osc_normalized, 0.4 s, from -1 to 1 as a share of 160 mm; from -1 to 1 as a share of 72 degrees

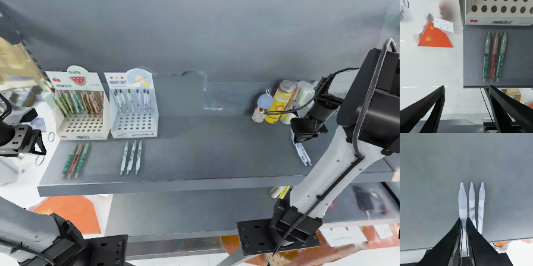R 287 -431 35, 6 -3 -100, -5 -100 3, 9. L 256 415 104, 16 0 -99, -2 -100 0, 69. Camera -84 -1 565, 62 -11 -77, -11 -99 5

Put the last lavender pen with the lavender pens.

[-0.006, -0.006, 0.001, 0.000, -0.002, -0.002, 1.00, 0.000, 0.000, 0.000, 0.000, 0.000, 0.000, -0.43]
